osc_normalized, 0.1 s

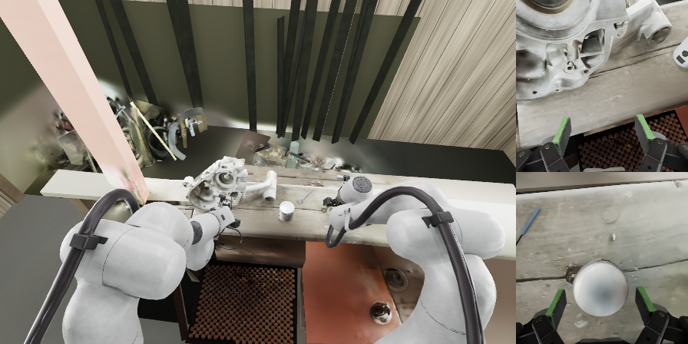R 625 -348 60, 33 -5 -94, -15 -99 -1, 91. L 539 168 121, 62 -21 -76, -33 -95 0, 85. Camera -44 59 1086, 66 -2 -75, -2 -100 2

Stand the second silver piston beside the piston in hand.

[0.007, 0.000, -0.021, 0.000, 0.000, 0.000, -0.99, 0.000, 0.000, 0.000, 0.000, 0.000, 0.000, -0.86]
